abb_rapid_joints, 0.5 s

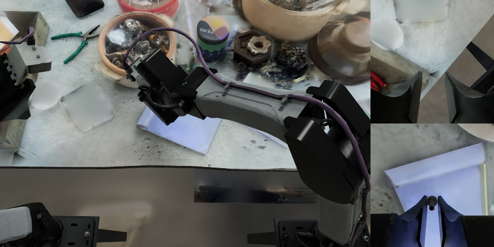R joints 52 118 83 -24 0 1, 295 61 31, 32 41 -86, 78 -63 -1, 15. L joints 15 81 74 -76 21 70, 246 344 166, 20 -32 -93, -84 -55 1, 33. Camera -7 -4 712, 37 1 -93, 1 -100 -1
T_ROB_R: MoveAbsJ [51.6,118.0,82.8,-23.8,-0.1,0.7], vmax, fine, tool0;
T_ROB_R: g_MoveTo 15.4;
T_ROB_L: MoveAbsJ [14.8,81.0,74.3,-76.5,21.4,70.1], vmax, fine, tool0;
T_ROB_L: g_MoveTo 33.4;

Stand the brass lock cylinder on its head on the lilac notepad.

T_ROB_R: MoveAbsJ [51.9,111.1,71.0,-8.6,0.7,1.0], vmax, fine, tool0;
T_ROB_R: g_MoveTo 0.0;
T_ROB_L: g_MoveTo 34.2;
